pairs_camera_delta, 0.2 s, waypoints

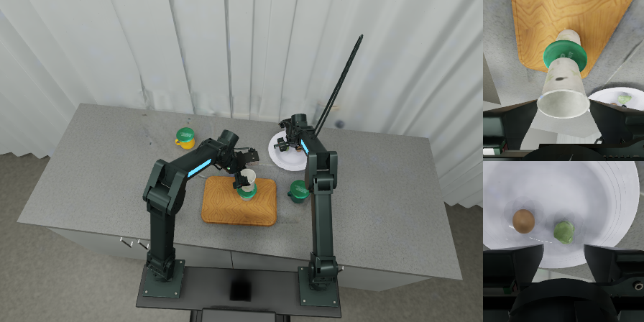R 215 -75 1314, -11 11 99, -96 25 -14, 51. L 18 59 1101, 54 43 72, -16 -79 59, 71. Camera 1169, 0 -50 -87

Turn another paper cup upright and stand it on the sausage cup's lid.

R: position x=-1 y=+2 z=+0 rotation rx=-0.4 ry=+0.0 rz=-0.1 grip=-1 | L: position x=+2 y=+5 z=-5 rotation rx=+5.7 ry=-0.6 rz=+7.3 grip=-3
